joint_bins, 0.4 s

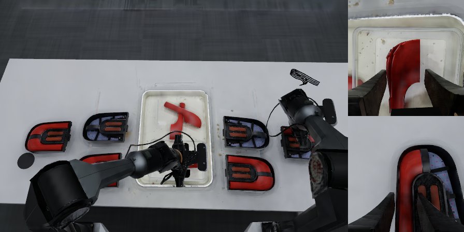R joints -5 102 -60 -35 54 112, 319 -417 89, 2 -49 -87, -100 6 -6, 31. L joints -54 104 -57 2 25 31, 223 -29 46, 21 -29 -94, -98 -1 -21, 54. Camera 1 -2 856, 43 1 -90, 0 -100 -2

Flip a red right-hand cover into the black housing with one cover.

128 128 128 128 128 128 81 128 129 128 128 127 127 141
